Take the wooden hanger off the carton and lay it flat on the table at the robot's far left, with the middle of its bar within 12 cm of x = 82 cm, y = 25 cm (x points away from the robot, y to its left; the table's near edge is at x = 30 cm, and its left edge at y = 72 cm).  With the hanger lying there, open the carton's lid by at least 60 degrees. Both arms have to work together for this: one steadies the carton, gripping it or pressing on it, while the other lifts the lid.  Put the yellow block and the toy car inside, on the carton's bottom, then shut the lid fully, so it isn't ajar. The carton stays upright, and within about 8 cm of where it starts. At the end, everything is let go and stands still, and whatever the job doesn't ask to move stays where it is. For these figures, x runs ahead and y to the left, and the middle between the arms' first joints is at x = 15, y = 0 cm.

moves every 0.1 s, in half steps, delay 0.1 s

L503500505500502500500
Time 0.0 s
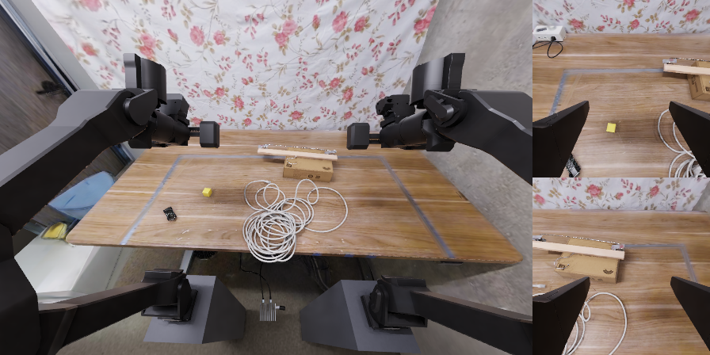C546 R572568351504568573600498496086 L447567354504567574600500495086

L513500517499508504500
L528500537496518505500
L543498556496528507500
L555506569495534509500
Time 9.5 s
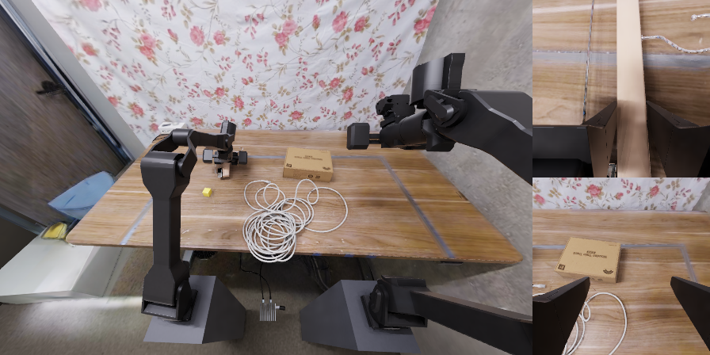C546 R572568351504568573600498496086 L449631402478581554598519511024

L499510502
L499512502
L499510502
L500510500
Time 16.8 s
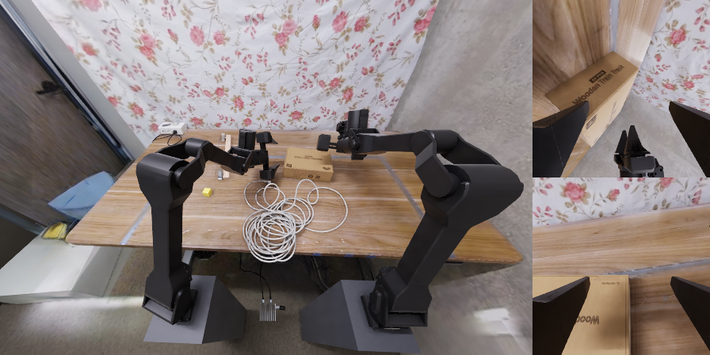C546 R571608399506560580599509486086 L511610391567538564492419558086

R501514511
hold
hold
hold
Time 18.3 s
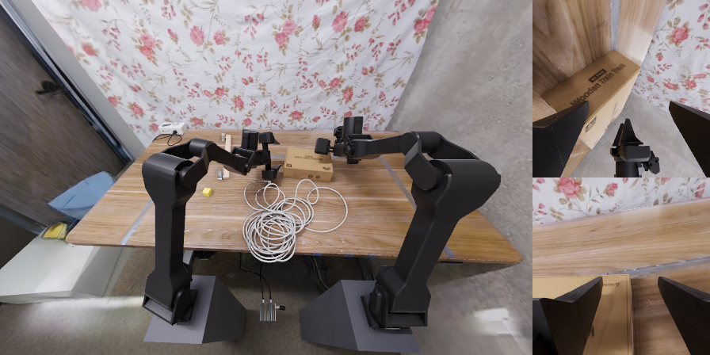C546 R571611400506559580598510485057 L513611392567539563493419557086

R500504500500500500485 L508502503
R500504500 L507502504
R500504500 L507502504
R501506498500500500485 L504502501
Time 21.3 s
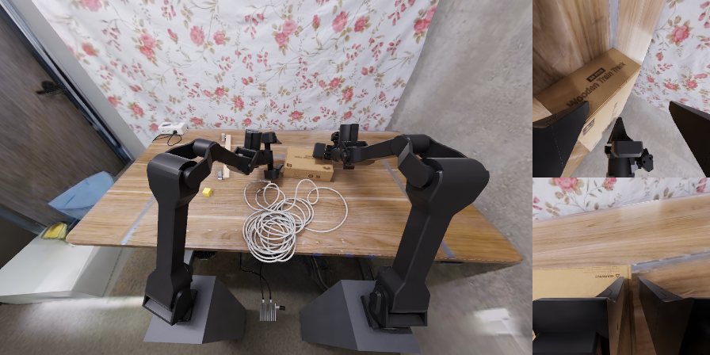C546 R570616400507558581598509484014 L515611393566538564492418557086

R488504498 L509502499
R492506497 L506502500
R493506502500496500500 L508502496
R492504506500492500500 L508502490
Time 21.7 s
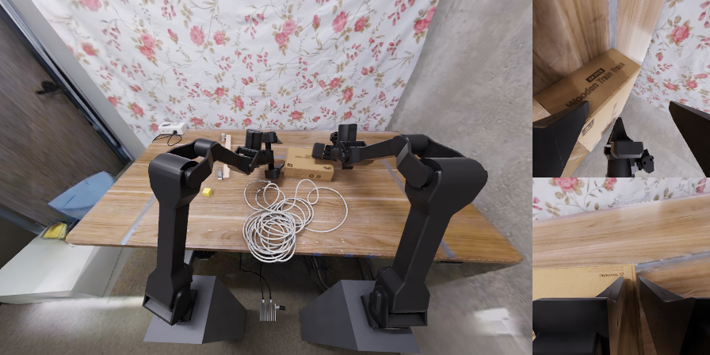C546 R570616401507558581598509484014 L516611393566538564492418557086

R492504504500492500500 L508504490
R492504499 L506502494
R492506497 L503502497
R492504497 L503502497
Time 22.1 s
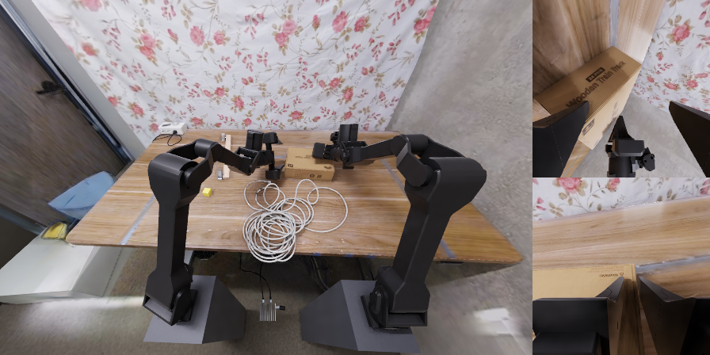C546 R570616401506557582599510486014 L516611393566538564492418557086

R492504497 L503502497
R492506499 L503502497
R492504499 L503502497
R492502499 L503502497
R494504498 L503502497
R494506498 L503502499
R492506497
R492506497 L503502499
R492500497 L503502499
R492494497 L503502499
R493482496515498499500 L503502499
R492468493530498497500 L503502499
R492462491537498495500
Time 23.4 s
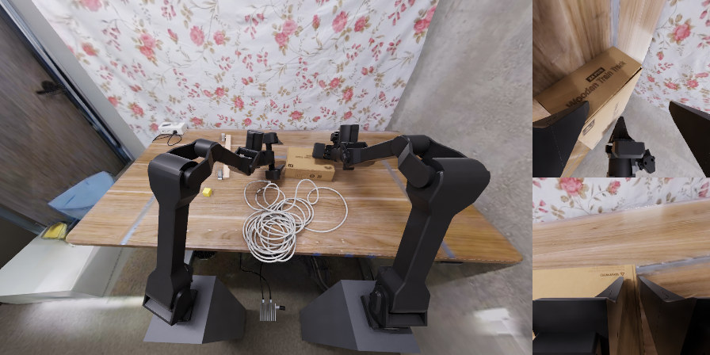C546 R570612400506547588599510488015 L516611392566539564492418557086

R493460489540498494500
R492476491524498497500
R495490496509498499500
R494498500
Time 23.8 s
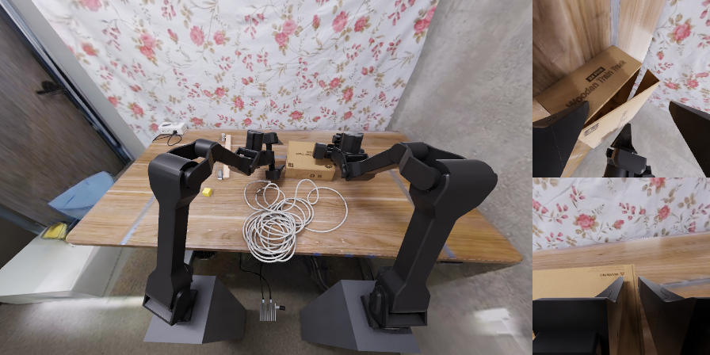C546 R569608399507534594599509489015 L517611392567538564492418557086

R494500500
R494502500
R494500500
R494500500
R494500500
R494500500
R496500501
R496500499
R504496499500498500523
R511490497500498500523
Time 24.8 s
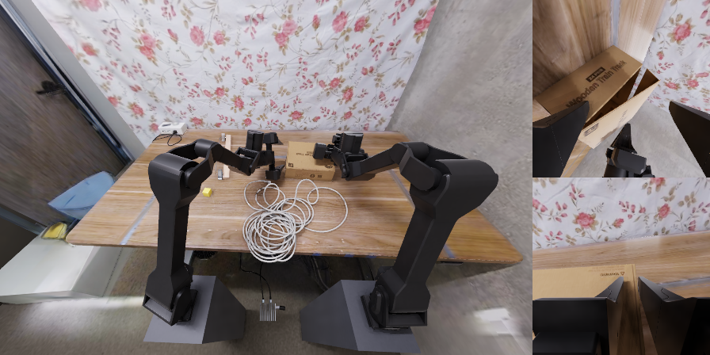C546 R568608399505534594599509492033 L517612392567539563493418557086

R508490507491502510525
R503492518480508516511 L497498501
R494488525477508520519
R492494523479508520510
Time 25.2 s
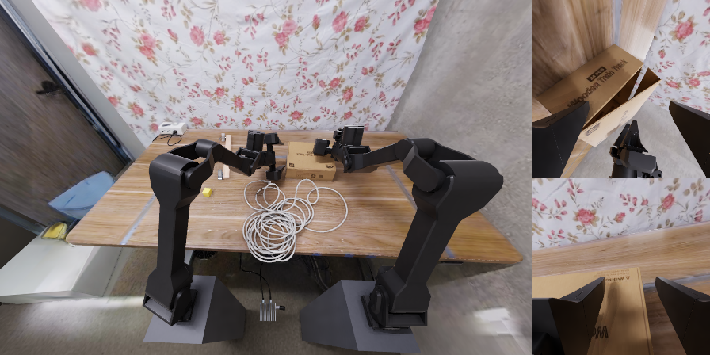C546 R568606402504544590598517487057 L517612392567539563493419558086

R494496517484506516506
R496496513485506514511
R498496514485504514513
R497496516485504514506
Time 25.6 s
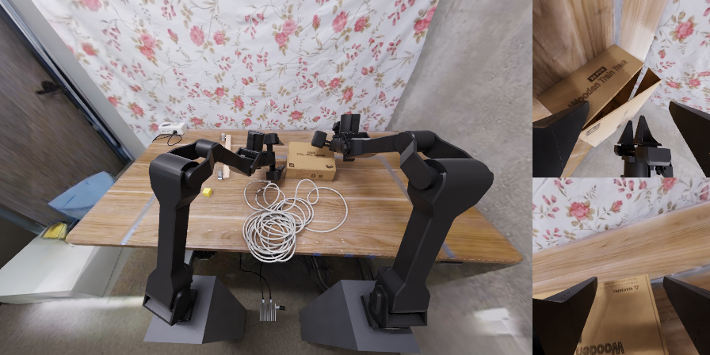C546 R566606405502555584595525481078 L517612392567539563493419558086

R498498512488504511500
R499496510489504507509
R496496511491504508509
R498496512491504508505
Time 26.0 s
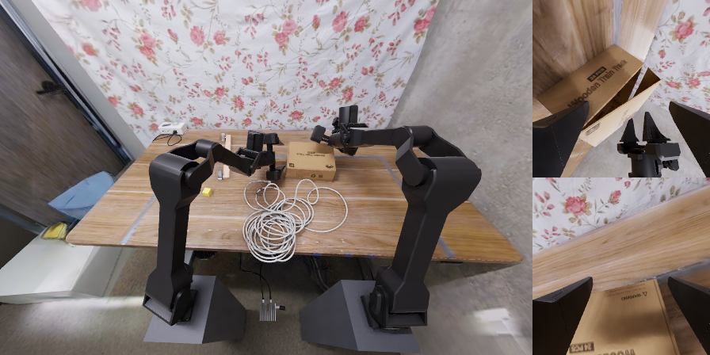C546 R565606407500561579593529477087 L517612392567539563493419558086

R499498510491504508500
R500500506494502506500
R499502504
R499504504
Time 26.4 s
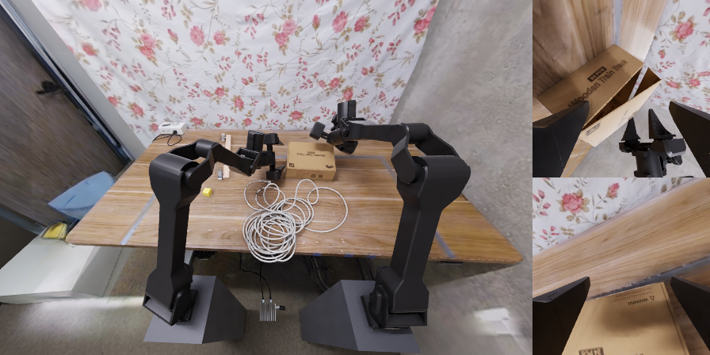C546 R564606409498565576591533474086 L517612392567539563493419558086

R499506504
R499504504
R499502502
R497500501
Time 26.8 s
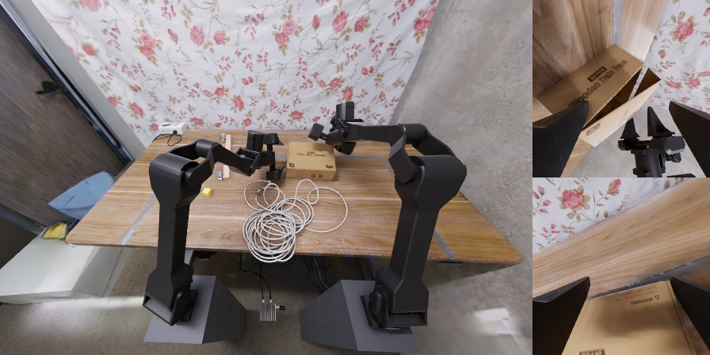C546 R563607409498565576591533475086 L517612392567539563493419558086

R497500501
R497500501
R493498502
R493498502
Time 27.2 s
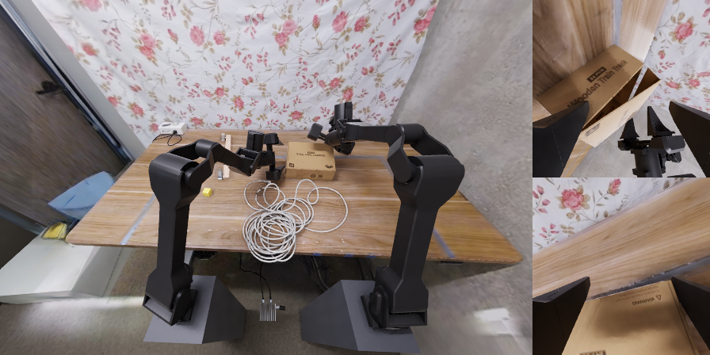C546 R562607410499565576591532474086 L517612392567539564492419558086

R495498503
hold
hold
hold
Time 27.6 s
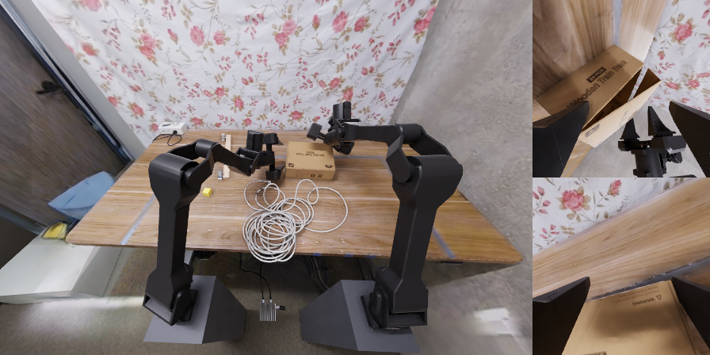C546 R562607410500565576591532473086 L517612392567539564492419558086

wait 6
R501498498
R501494498
R500470487496500499500
R497448476494500500500
R495434463494500500500
R496438454492500499500
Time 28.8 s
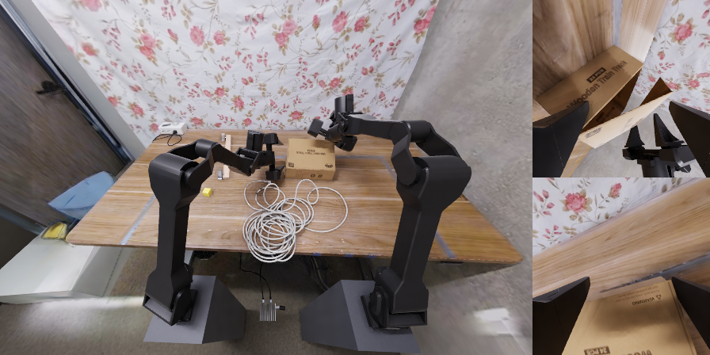C546 R562598406500567574591531472086 L517612392567539564492419558086

R497466470494500500500
R499490491
R500502500
hold
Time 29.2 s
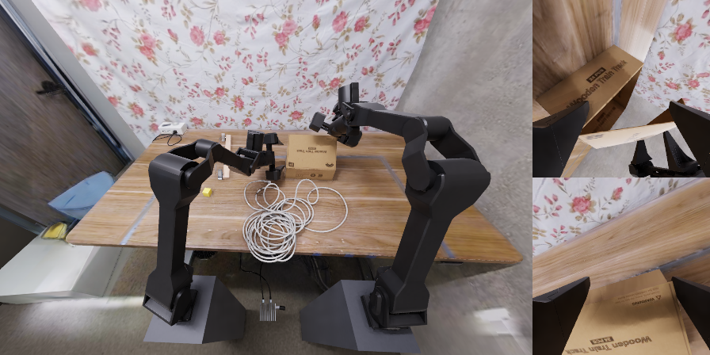C546 R561594402500569572591530472086 L517612392567539564492419557086

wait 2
R506502500 L491492501
R511502499 L478486503
R509500499 L482488503
R508500501 L492488512503500497500
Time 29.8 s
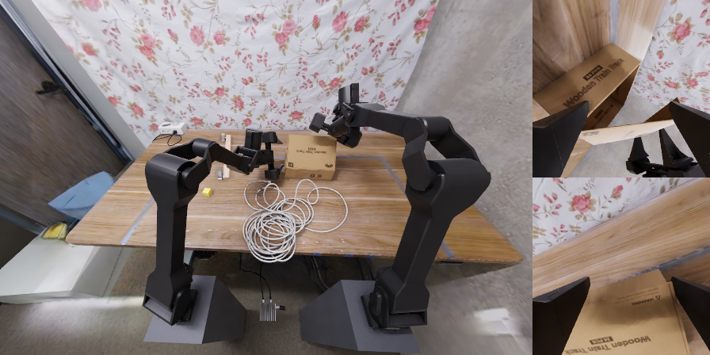C546 R561594402499570572591531472086 L515610392567538563492418557086

R506500502 L500486519506500494500
R509502503 L498480525509498490500
R507502504 L498480525509496490500
R507500504 L497484522506496494500
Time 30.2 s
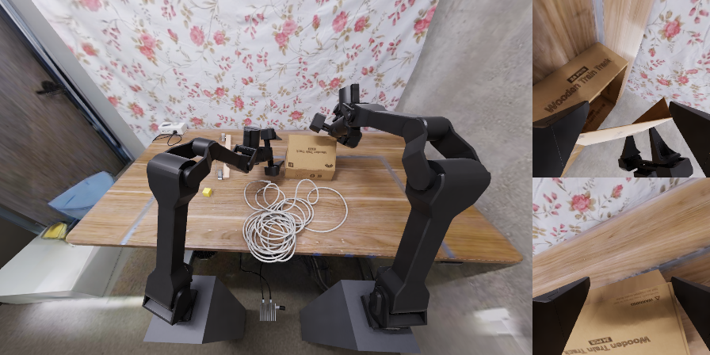C546 R561595402499570572591531472086 L516606396569531565487416553086

R507500504 L504484520506498494500
R507500504 L507482523509498492500
R509502505503502499500 L507482523509498492500
R509500503 L506486521507496492500
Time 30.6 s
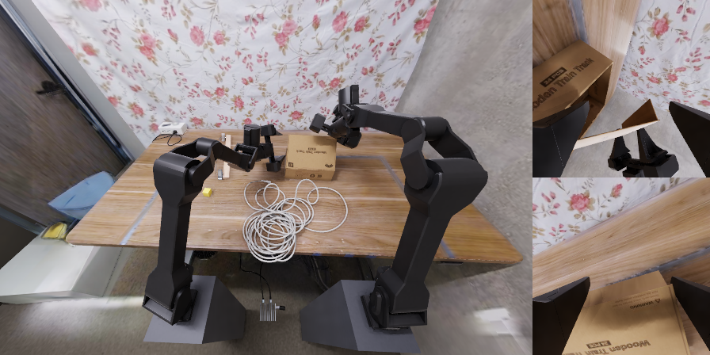C546 R562595403499569572591531472086 L517603400570524568483414548086

R509502503 L510498509504498495500
R509502505 L511508504
R509502505 L513510500
R507502504 L508506501
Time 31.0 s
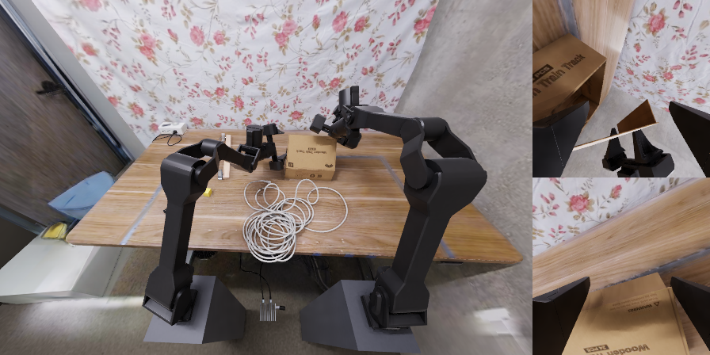C546 R562596404499569572591531472086 L520603401570521568480414547086

R504498501 L502510501
R501498503 L499514502
L497516501
R502498501 L495514503
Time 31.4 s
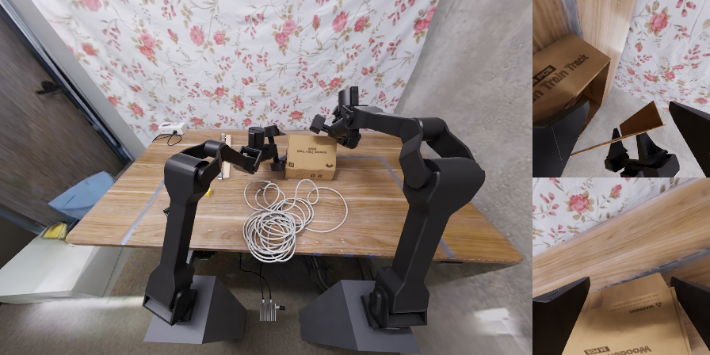C546 R562596404498569573591531472086 L521606401570521568480414547086

L495514503
R502500501 L497512501
L497512501
R504496501 L495512503
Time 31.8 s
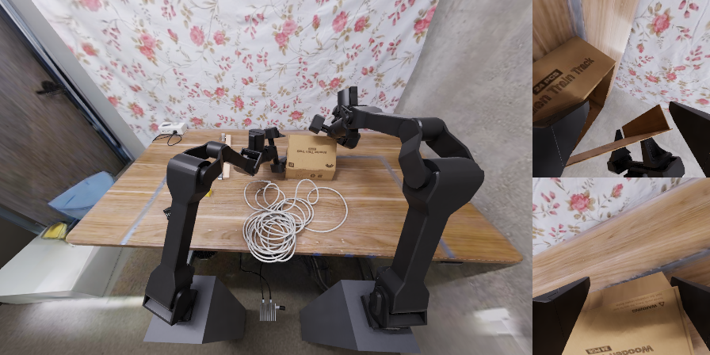C546 R561597404499569572591531472086 L521607401570521568480414546086

R501498503 L497512501
L497514501
R504498501 L496518501
R502498501 L496520501
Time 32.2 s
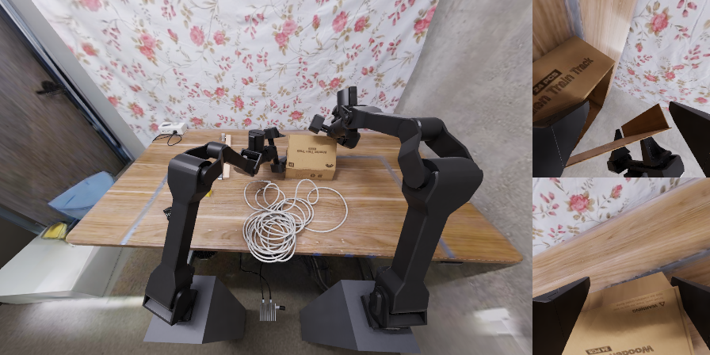C546 R561597404499569573591531472086 L521607401570519569480413545086

R500498500 L496522499
R500498500 L496524501
R500498500 L496526499
L498524499
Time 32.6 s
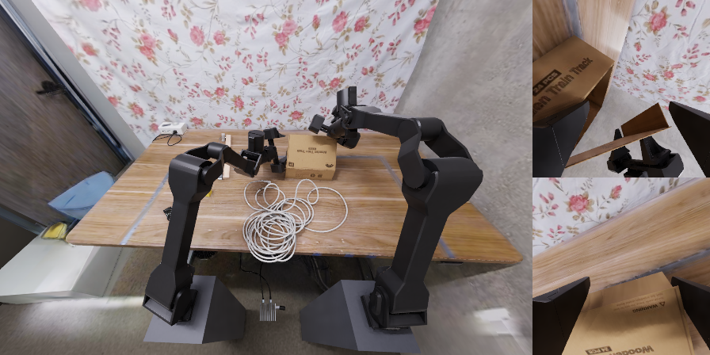C546 R561597404500569573591530471086 L521607402570518569479413544085

L496524499495498503500
L496522499495498503500
L496522499495498503500
L496522499
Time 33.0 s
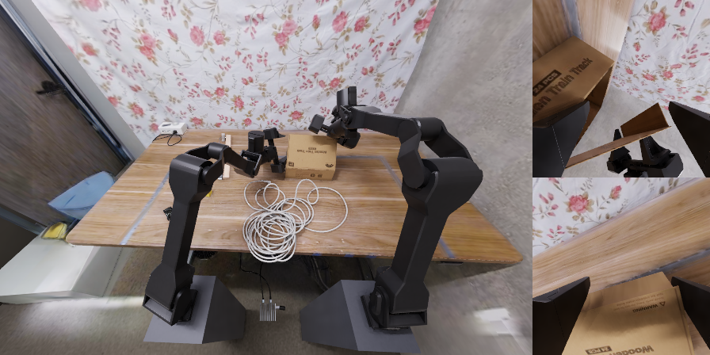C546 R561596404500569573591530471086 L521607402570517569478413544085

L498520499
L498520499
L497522497
L496520499
L497524497495500503500
L499520497
R499496496501498498500 L496522499
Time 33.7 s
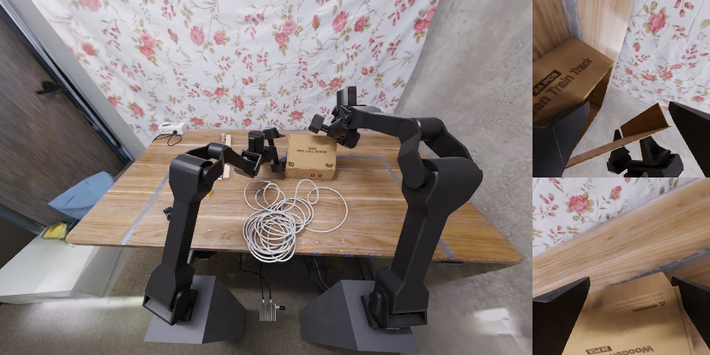C546 R561596404500569573591530471086 L521607402570517569478413544085

R499490491499498497500 L496520499
R495488484498494493500 L496522499495498503500
R495488477497492491500 L498520499
R496488473497490489500 L496522499
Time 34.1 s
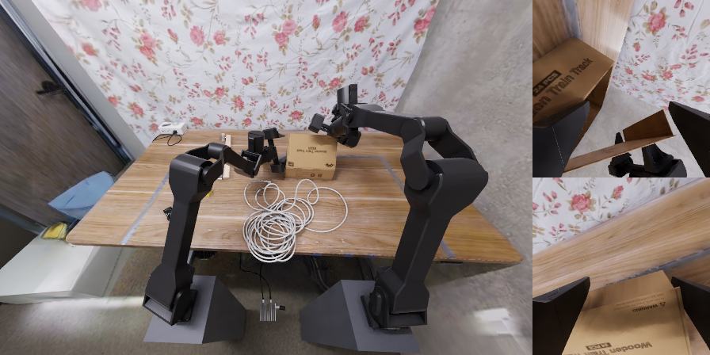C546 R560594401500570572593526475086 L520607402570517569478413544085

R496488473497490489500 L498518499
R497490482499494491500 L499522497
R497490482498494493500 L497522497495500503500
R497494476496492492500 L499520497
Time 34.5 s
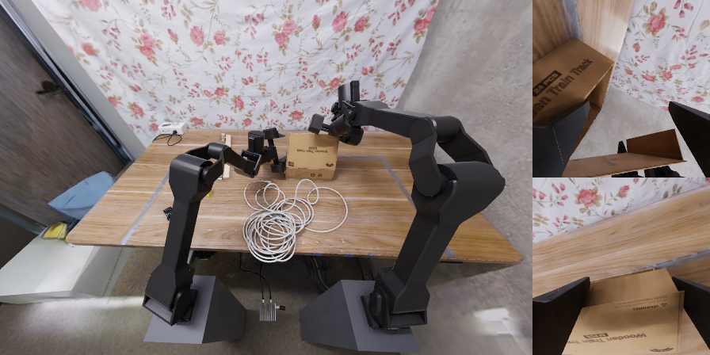C546 R559591397500570572595522479086 L520607402570517570478413544085

R497494472495492490500 L499522497
R495496471496492488500 L496520499
R497502478496494492500 L496520499
R499502477497496495500 L496520499
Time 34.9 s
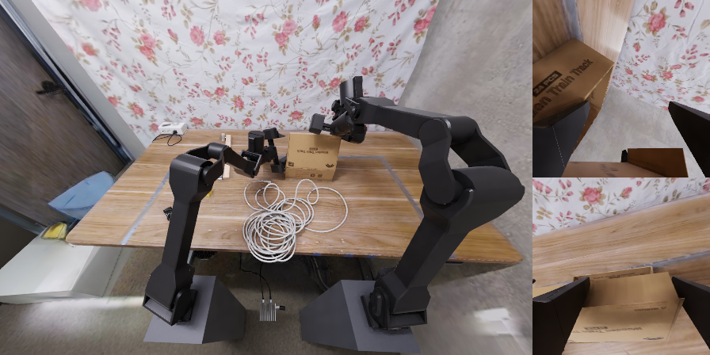C546 R559587393500570572597516484086 L521607402570517569478413544084

R501500473 L496520499
R502498469 L496520499
R504500470496498499500 L496520499
R505502478 L496522499
